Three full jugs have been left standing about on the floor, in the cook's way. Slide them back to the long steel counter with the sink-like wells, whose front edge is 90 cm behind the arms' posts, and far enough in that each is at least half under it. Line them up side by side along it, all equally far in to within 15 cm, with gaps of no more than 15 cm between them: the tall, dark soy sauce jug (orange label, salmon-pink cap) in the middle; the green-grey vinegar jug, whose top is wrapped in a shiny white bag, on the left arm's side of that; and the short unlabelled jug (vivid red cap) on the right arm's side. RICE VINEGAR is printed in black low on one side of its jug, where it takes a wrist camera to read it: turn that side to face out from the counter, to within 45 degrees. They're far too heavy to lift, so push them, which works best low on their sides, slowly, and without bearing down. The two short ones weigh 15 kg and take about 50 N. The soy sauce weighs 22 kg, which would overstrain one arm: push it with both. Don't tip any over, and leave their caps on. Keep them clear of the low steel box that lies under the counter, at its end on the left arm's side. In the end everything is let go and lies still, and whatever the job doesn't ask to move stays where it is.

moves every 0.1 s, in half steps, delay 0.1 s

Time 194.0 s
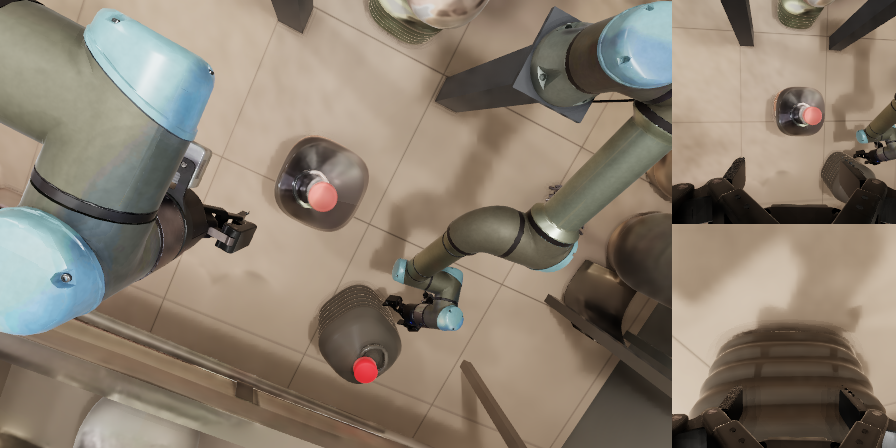C604 R564850081457584467558498418087 L465639222511599495590488457087

R488474479495506502500
R491482484
R495488489
R493488490
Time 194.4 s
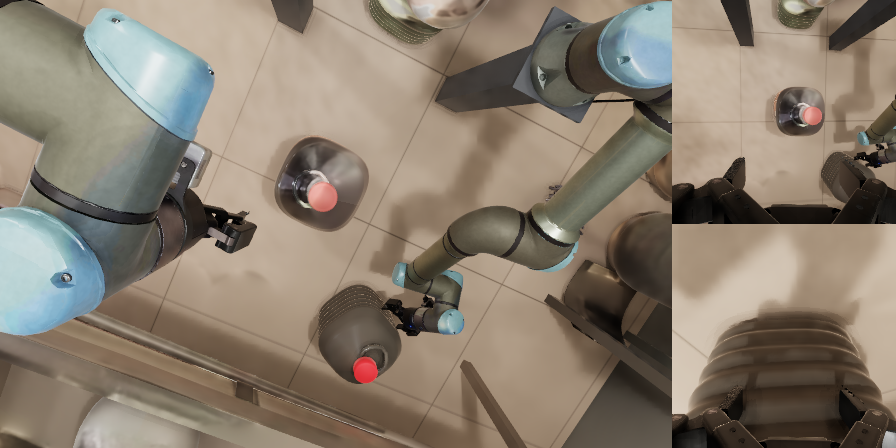C604 R562847079455583467555497417088 L465639222511599495590488457087

R491488489
R488486488499500498500
R485486487
R479480479
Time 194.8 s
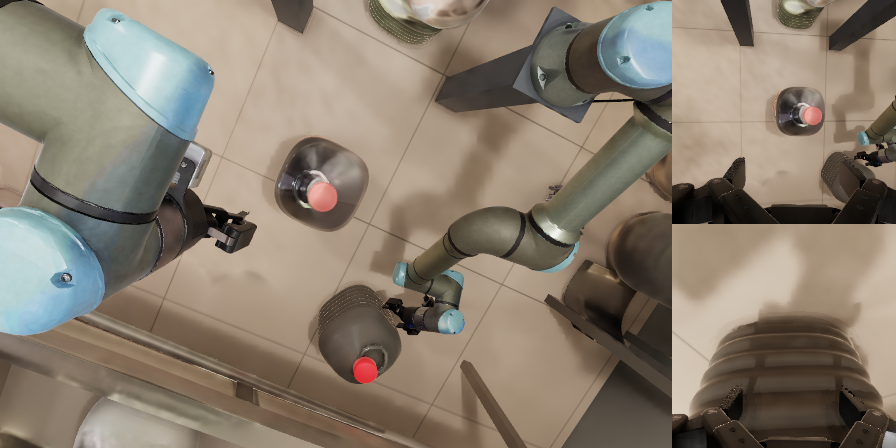C604 R562847079455583467555497417088 L465639222511599495590488457087

R481486482
R477484488496500500500
R476486487
R475484487
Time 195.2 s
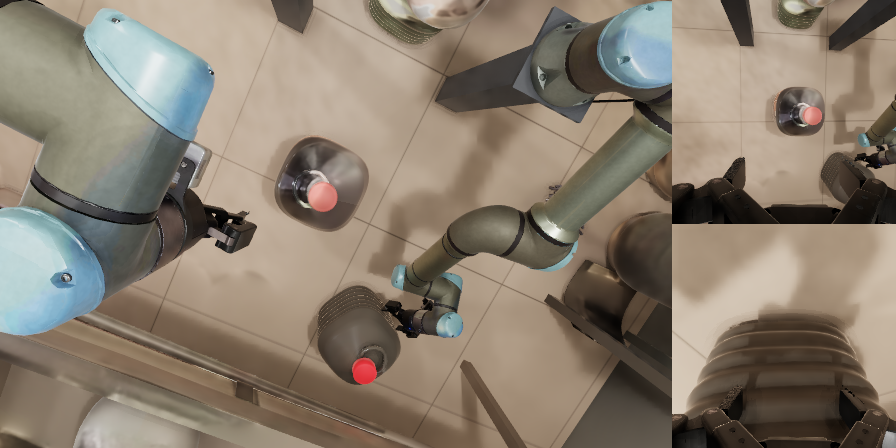C604 R562847078456584467556497417087 L465639222511599495590488457087

R473482484
R480484489497502499500
R476480487
R476482485
